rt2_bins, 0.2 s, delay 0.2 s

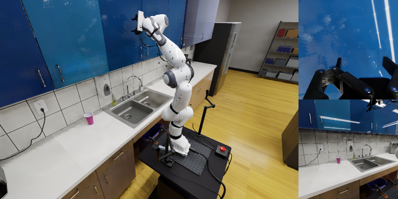R 576 -145 918, 99 1 -12, 12 -27 96, 88. Camera -358 853 977, 52 -69 -51, -80 -60 0

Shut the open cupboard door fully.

0 127 128 128 128 128 128 1
